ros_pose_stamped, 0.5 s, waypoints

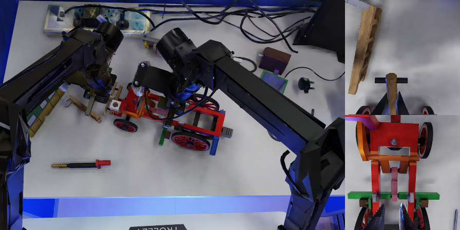R 330 -34 120, 9 27 -96, 96 -30 1, 19. L 380 128 48, 0 1 -100, 95 -30 0, 10. Camera -4 10 856, 38 -7 -92, -4 -100 6
right_pose: {position: {x: 0.3299, y: -0.0335, z: 0.1197}, orientation: {x: -0.796, y: -0.588, z: -0.118, w: 0.081}}
right_gripper: {position: 0.0194}
left_pose: {position: {x: 0.3799, y: 0.1283, z: 0.0481}, orientation: {x: -0.807, y: -0.590, z: -0.002, w: 0.003}}
left_gripper: {position: 0.0099}

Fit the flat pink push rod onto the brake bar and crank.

right_pose: {position: {x: 0.3284, y: -0.0352, z: 0.1207}, orientation: {x: -0.794, y: -0.592, z: -0.116, w: 0.083}}
right_gripper: {position: 0.0197}
left_pose: {position: {x: 0.3799, y: 0.1283, z: 0.0479}, orientation: {x: -0.807, y: -0.590, z: -0.002, w: 0.003}}
left_gripper: {position: 0.0000}
